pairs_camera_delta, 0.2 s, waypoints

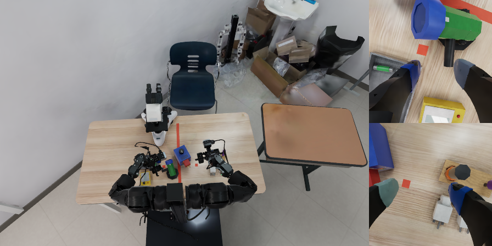R 131 192 1319, -14 0 99, 97 -22 14, 62. L -145 266 1340, 47 32 82, 38 77 -52, 39. Camera 1380, -2 -50 -86

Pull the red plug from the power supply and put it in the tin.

R: position x=-21 y=+17 z=+1 rotation rx=+5.1 ry=-2.6 rz=-1.4 grip=+1 | L: position x=+16 y=-29 z=-1 rotation rx=+2.6 ry=+2.8 rz=-2.8 grip=+17
